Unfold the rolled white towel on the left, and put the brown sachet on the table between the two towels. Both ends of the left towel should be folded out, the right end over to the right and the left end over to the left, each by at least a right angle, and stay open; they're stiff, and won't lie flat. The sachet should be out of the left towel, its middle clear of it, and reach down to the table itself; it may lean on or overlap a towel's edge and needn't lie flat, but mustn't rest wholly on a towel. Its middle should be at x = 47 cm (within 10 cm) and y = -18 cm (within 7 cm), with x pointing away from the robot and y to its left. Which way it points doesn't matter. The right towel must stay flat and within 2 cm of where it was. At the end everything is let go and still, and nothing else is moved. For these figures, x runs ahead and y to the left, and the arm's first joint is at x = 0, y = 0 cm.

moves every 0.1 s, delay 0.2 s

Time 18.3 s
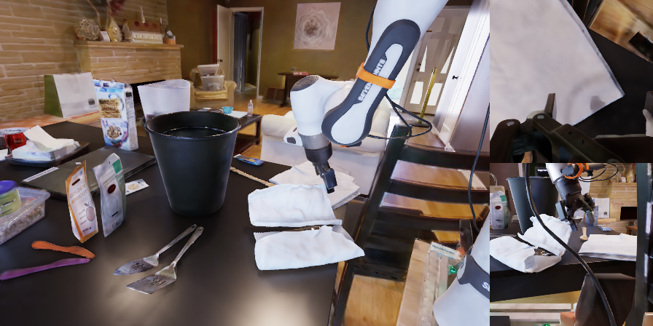C525 R567599435535591521516516403089e590451359

R486463465483498502500
R485454451482498501500
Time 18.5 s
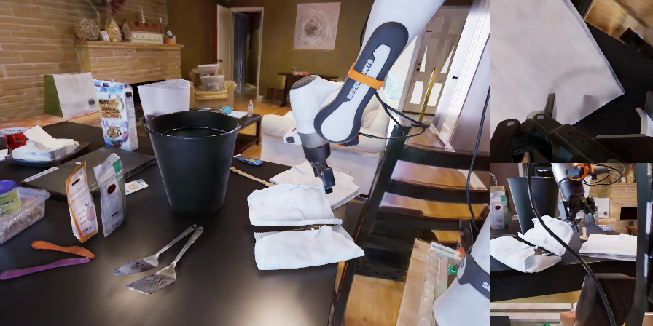C525 R566599435534593514515509402089e590452360

R485455446483498501500
R486460447485498502500
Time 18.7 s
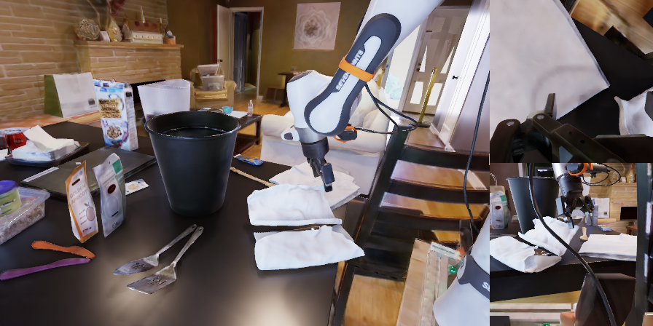C525 R564595429535594504515499401089e590450357

R487467448486498502500
R492477462490498502500
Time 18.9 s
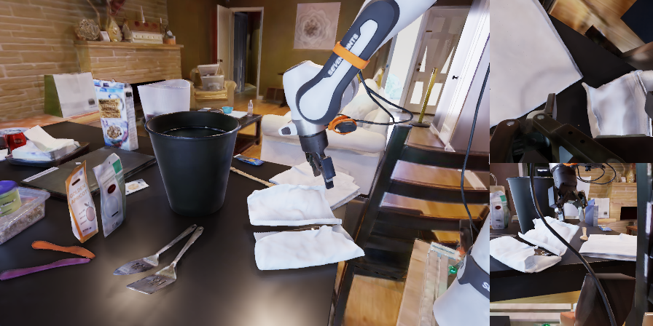C525 R562588420536593494515488402089e591448352

R489485461490498503500
R486490458489498503500
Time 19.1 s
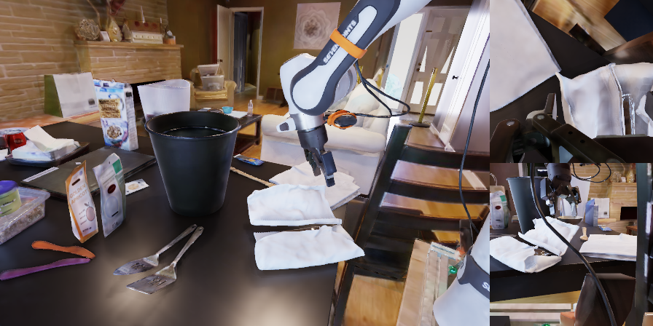C525 R560586415536593490515484402089e592447350

R482493452487498503500
R485492464491498503500
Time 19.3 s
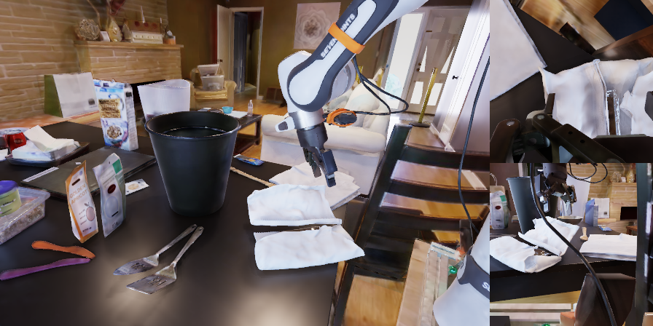C525 R559586410536592485514479403089e591447349

R483496464490498503500
R481499462489499503500
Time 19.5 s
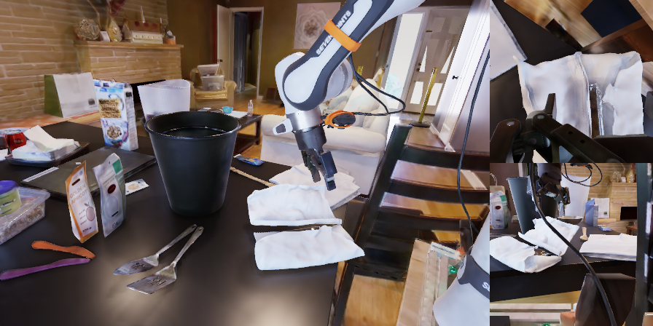C525 R557586404536591480514473405089e591447349

R479502458487499503500
R479512459486499502500
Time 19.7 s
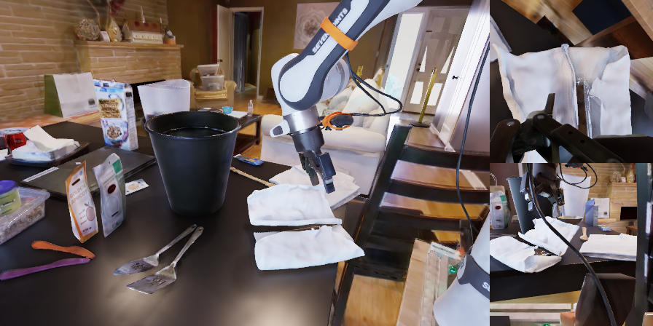C525 R555586399536590476514469406089e590447348

R480519464486499502500
R483520473488499502500
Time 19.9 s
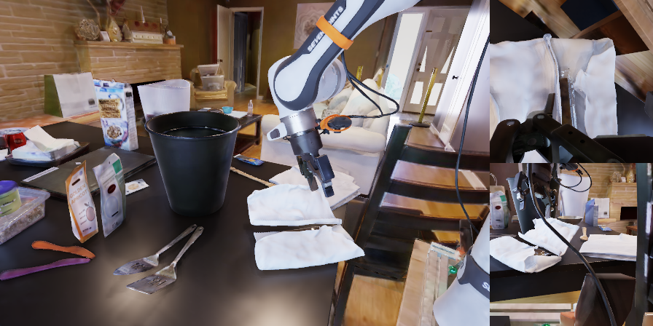C525 R553587393537588470514463408089e589448349

R485521481490499503500
R487519488491500503500
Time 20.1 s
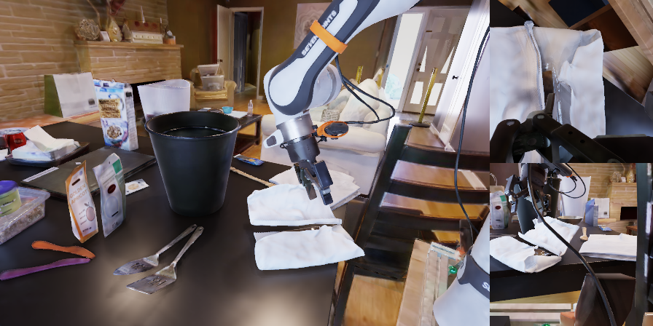C525 R551590387537586465514457411089e587449351

R487517492493500504500
R487514494494500504500
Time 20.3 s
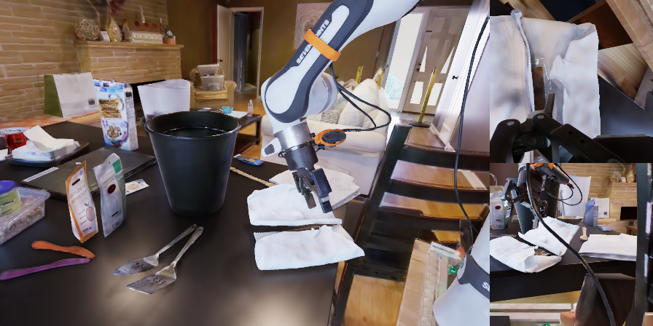C525 R551594385538584461514453413089e585450355

R487512496495500504500
R488509498497500504500
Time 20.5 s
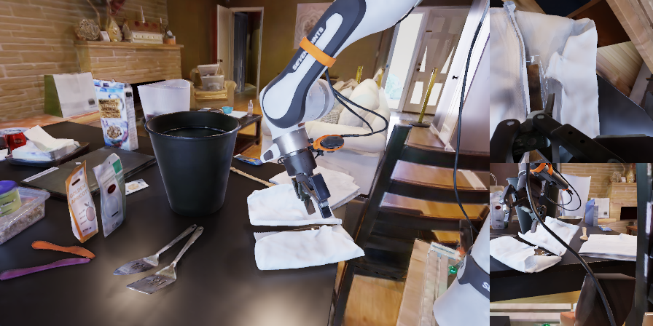C525 R550596383538583458513451414089e583452357

R488508499497499504500
R488507499497499504500
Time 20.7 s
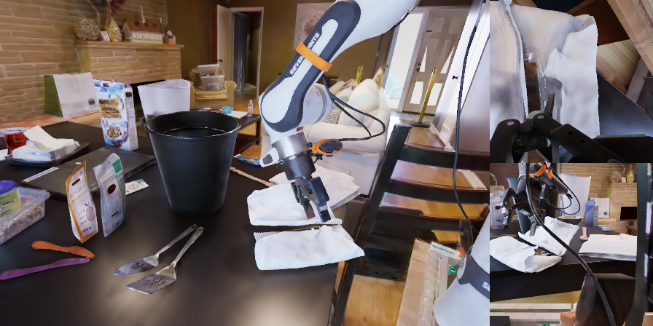C525 R550598383538582457513449415089e582453359

R488507498497500504500
R488507498498500504500
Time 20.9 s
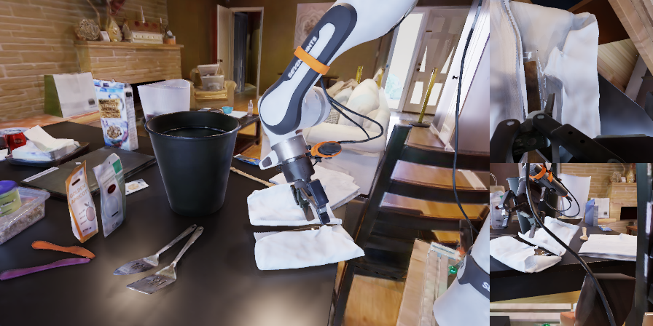C525 R550599382538581456513448416089e582454360

R489505498498500504500
R489502500499500505500
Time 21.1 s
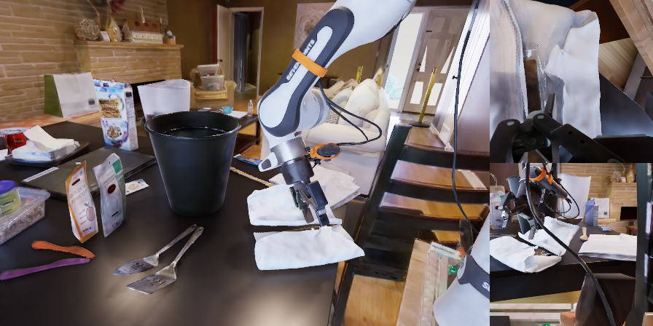C525 R550601382538580454513446417089e581455362

R489500501500500505500
R489499502500499505500
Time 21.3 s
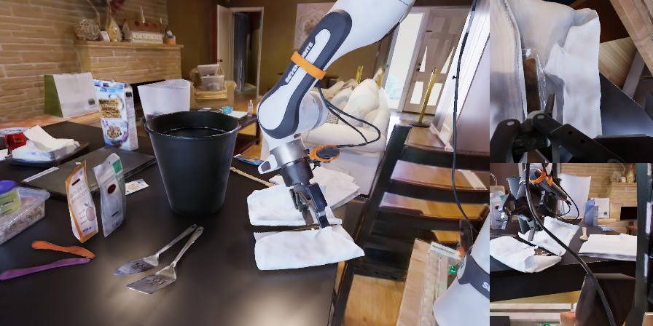C525 R549601381538580454513446417089e581455362

R490499502500499505500
R490499502500499505500
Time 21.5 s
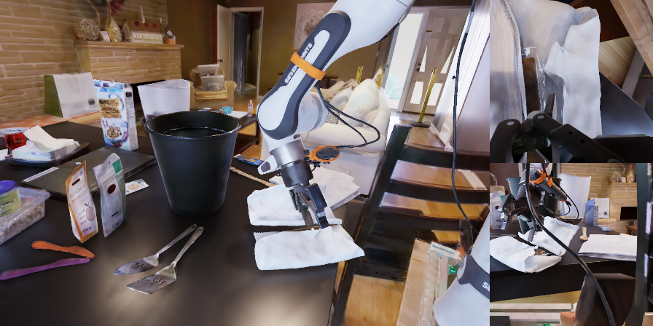C525 R549601381538580454513446417089e580455362

R490499501500500504500
R490499501500500504500
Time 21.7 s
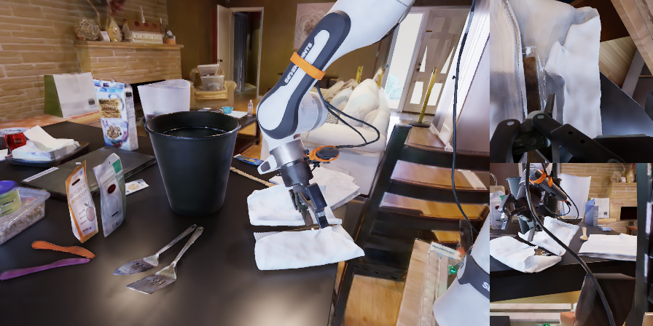C525 R549601381538580454513446417089e580455362

R490499501500500504500
R491499501500500504500
R491499501500500504500
R491499501500500504500
R491499501500500504500
R491499501500500504500
R492499502501500504500
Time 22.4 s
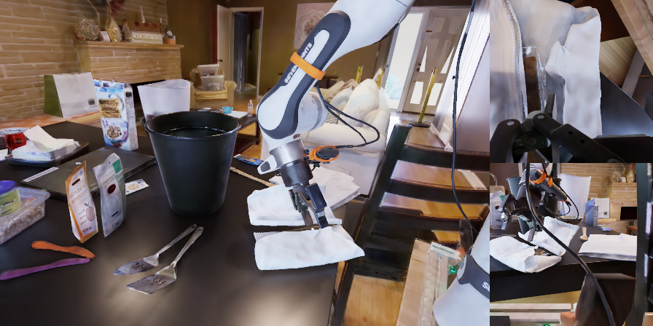C525 R549601381538580453513445417089e580455362

R495500502501500503500
R498500502
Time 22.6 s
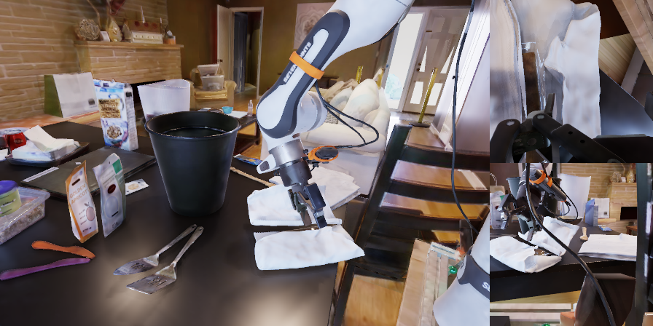C525 R547601381536581453514445417089e580455362

R500500502
R500500502
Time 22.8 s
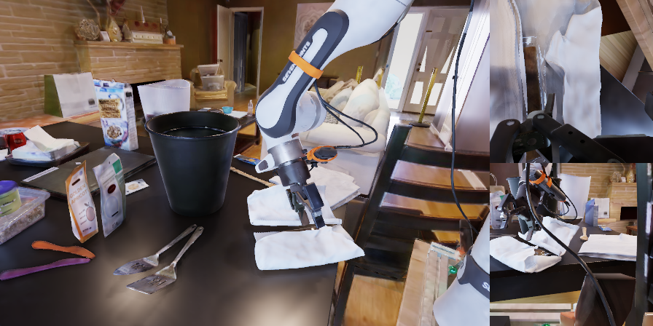C525 R547601381536581453515446417089e580455362

R500500502
R500500502
R501499502
hold
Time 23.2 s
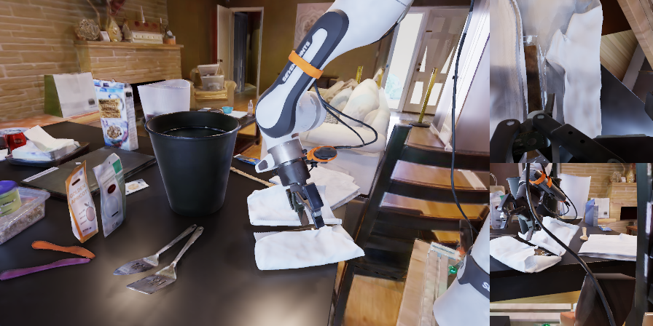C525 R546601381535581453515446417089e580455362

hold
hold
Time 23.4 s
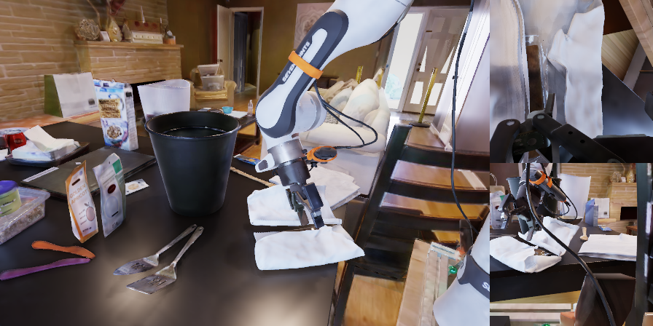C525 R546601382535581453515446417089e580455362

hold
hold
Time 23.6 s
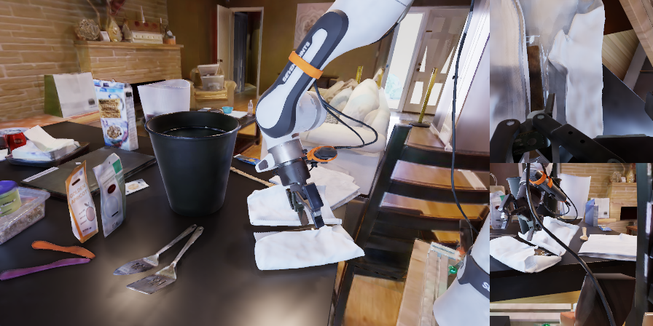C525 R546601382535581453515446417089e580455362

R502501498501498500500
R504504497501497500500
R507510493501496500500
R511516490500495500500
R513518488500496499500
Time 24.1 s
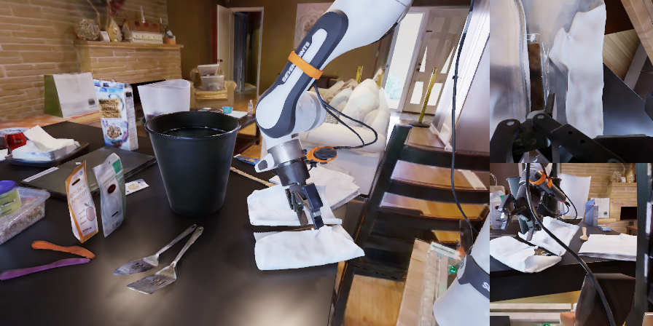C525 R546602381535582454516446417089e580455362

R514518488500497499500
R512515491
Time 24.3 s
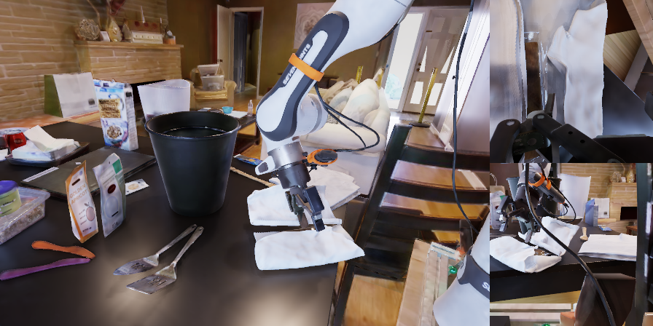C525 R547604379535582454518446418089e579456362

R510512494
R508507497
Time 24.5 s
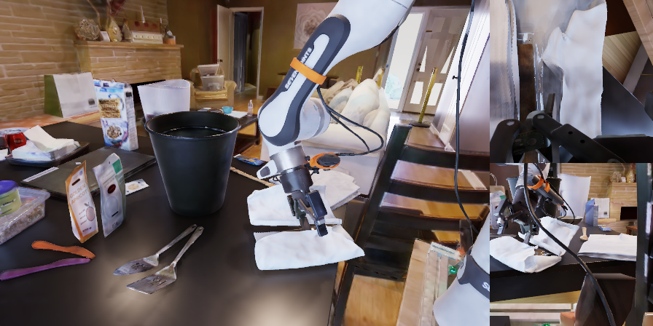C525 R549606377535582454518446418089e579456362

R506504499
R506501499502498498500
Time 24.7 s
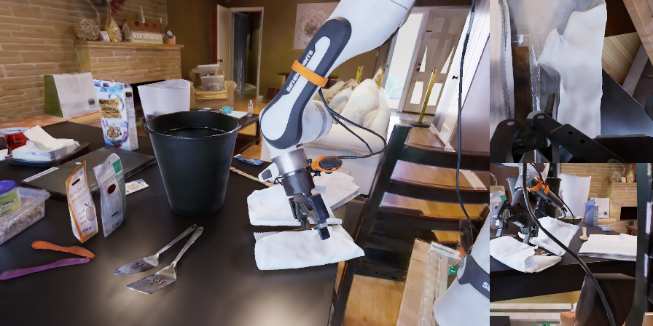C525 R549606377535582454518446418089e579456362

R506499498503498498500
R506495495506497498500
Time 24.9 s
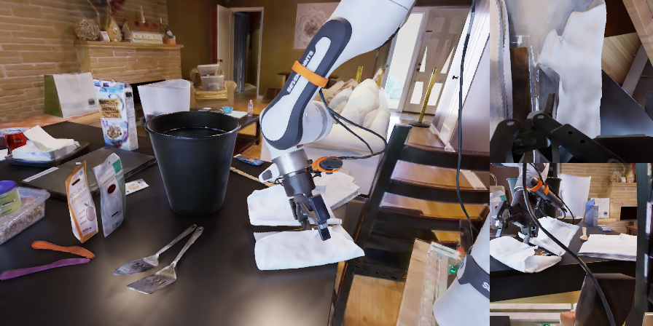C525 R549606377535582454518446418089e579456362

R507492493508497497500
R509487491510497497500
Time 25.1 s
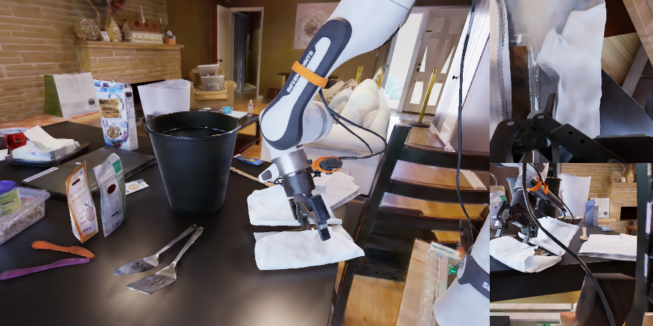C525 R549606376536582455519446418089e579455361

R510484489512497496500
R511481485514498496500
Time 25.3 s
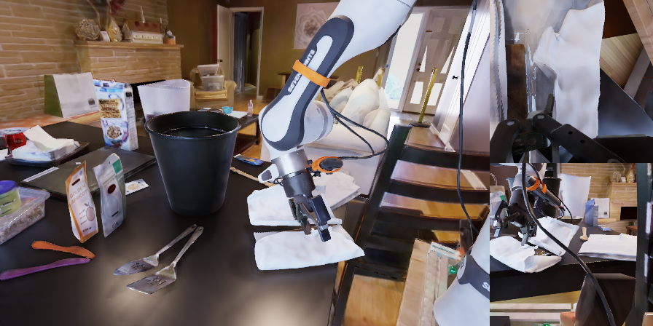C525 R549605375537583458520449417089e580454359

R511480482515498496500
R513480476517497496500
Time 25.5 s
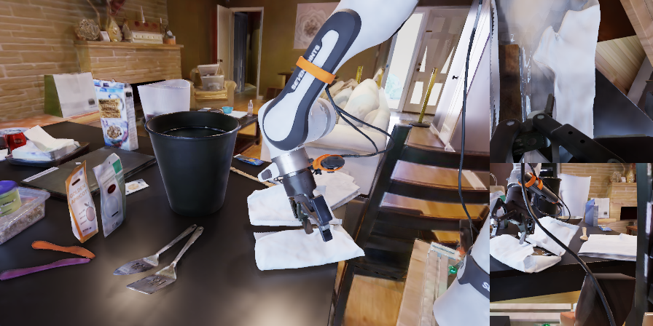C525 R549603373538585463520454414089e581451354

R514481472518497495500
R516485467520497495500
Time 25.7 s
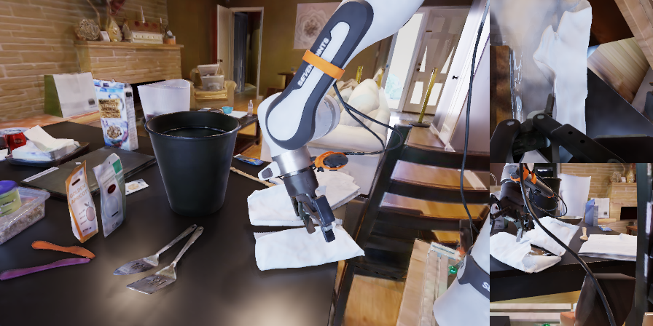C525 R550601371539586468521457412089e583449350

R517490465521498495500
R518497464522498496500
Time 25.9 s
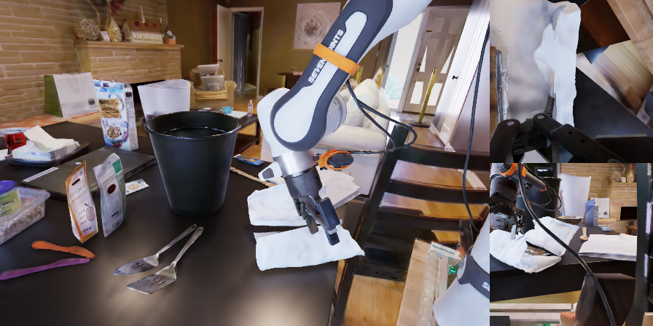C525 R550598366541587475521464409089e585447343

R519503465522498496500
R518510468521498496500
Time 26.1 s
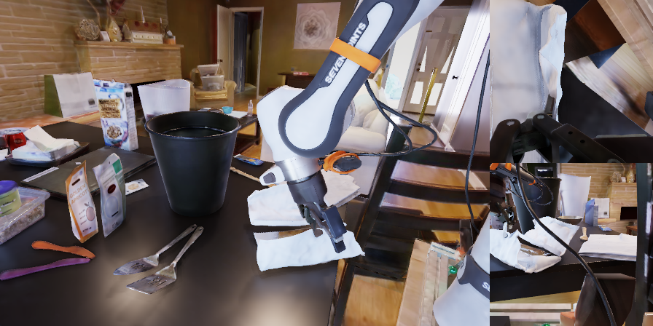C525 R552598358544589485522474406089e588445336

R517516471520499496500
R514519476519500496500
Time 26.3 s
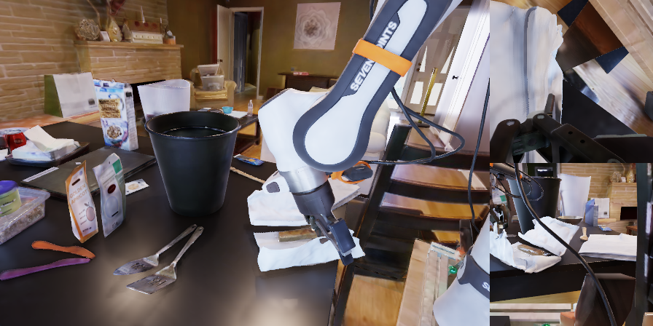C525 R554599353546589494523482404089e589444332

R512520480517500497500
R507512488513500499500
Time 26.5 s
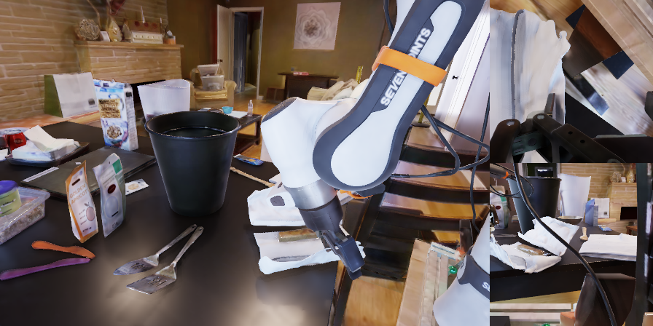C525 R556602349547588503523491403089e589444331

R503503494509501500500
R495488511506502504478
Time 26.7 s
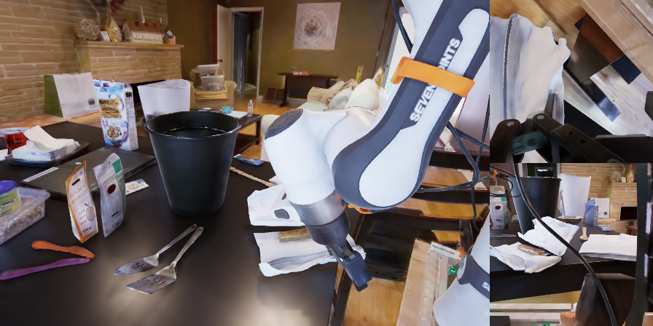C525 R557603347548588507523495403089e588444330

R489475526504502506478
R484471537503502508465
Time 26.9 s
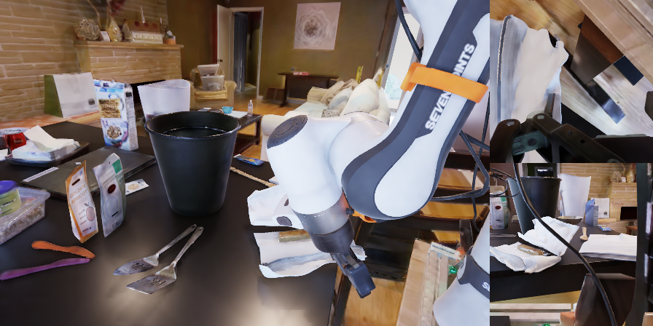C525 R557603347546588509522498403079e589444329

R482470544502502508476
R482473546501502507486
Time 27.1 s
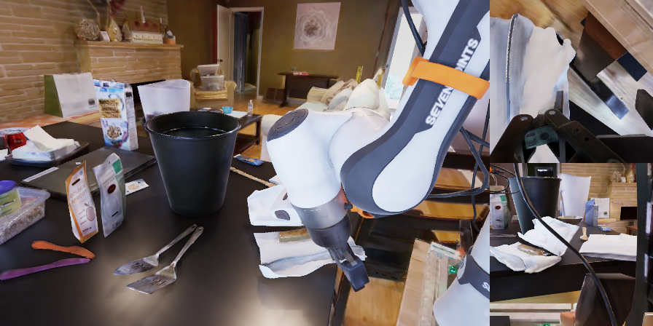C525 R553599352542590509521500402058e593443327

R488481533500501504500
R489487533499501504500
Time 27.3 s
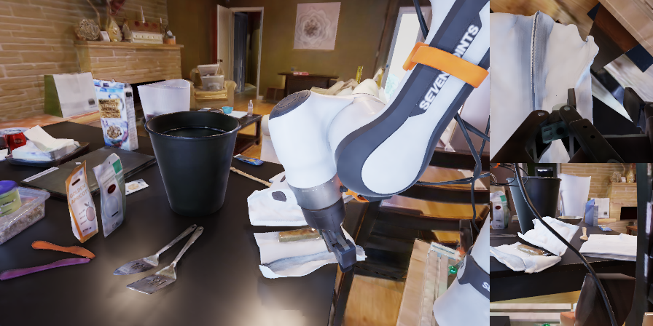C525 R550595359538592509520502402049e596443325

R488491536499501505500
R485493543498501506500
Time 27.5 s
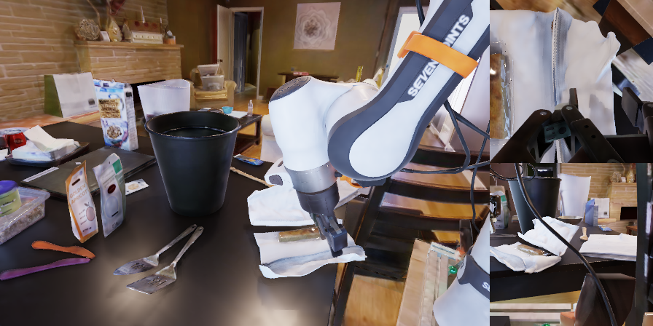C525 R549594362536593509520502402049e597443325

R489495535499501505500
R490502537499501505500
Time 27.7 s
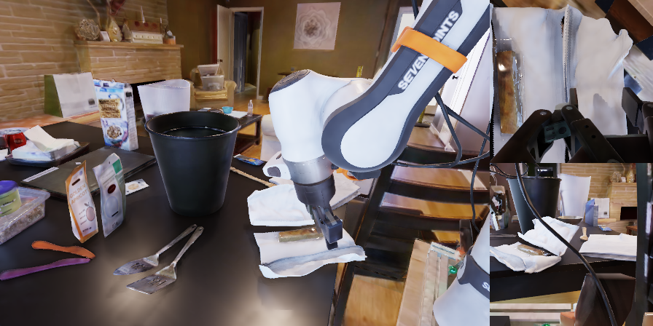C525 R547592367532594508519502402049e597443326

R490510539499501506500
R490515543498500506500
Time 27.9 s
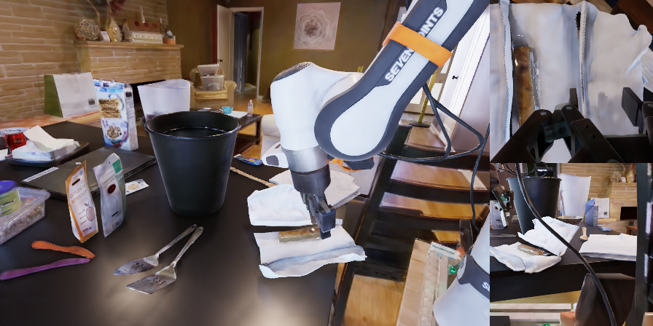C525 R545591372529595507518502402049e597443327

R493515534498500504500
R494519531498500503500
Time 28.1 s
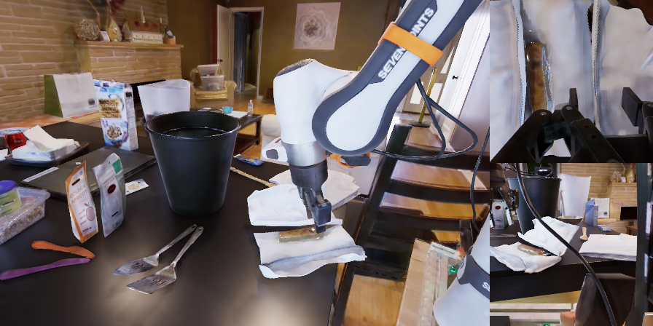C525 R544592378524597507517503401049e596443330

R494520526
R495521524499499502500
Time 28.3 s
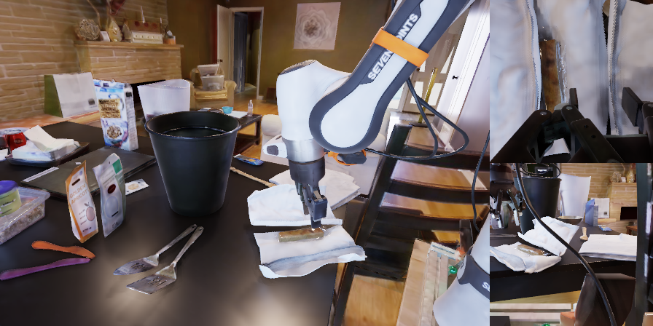C525 R543593381522597506516502401049e595443332

R495520522
R496519520499499501500
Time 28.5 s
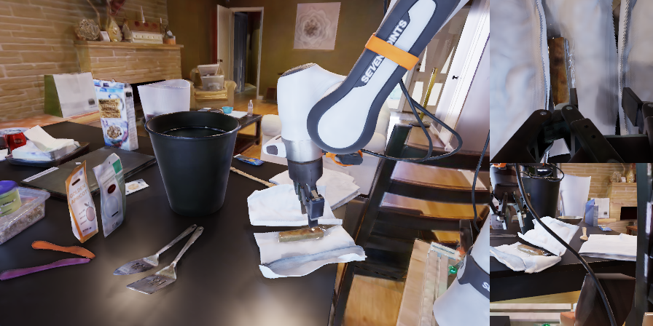C525 R542595384520598506516502401049e593444335

R497516517
R497514514499499500500
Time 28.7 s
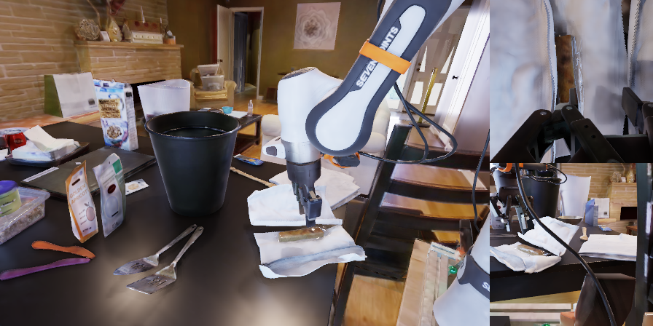C525 R542597386519598505516502401049e592444338

R498514513
R498514513499499500500
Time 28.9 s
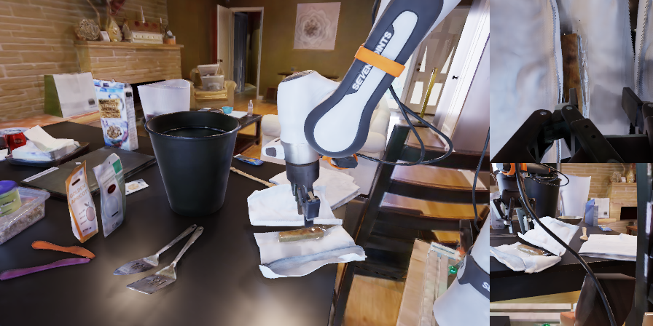C525 R542598388518598505516502401049e590445340

R499514513
R499513512
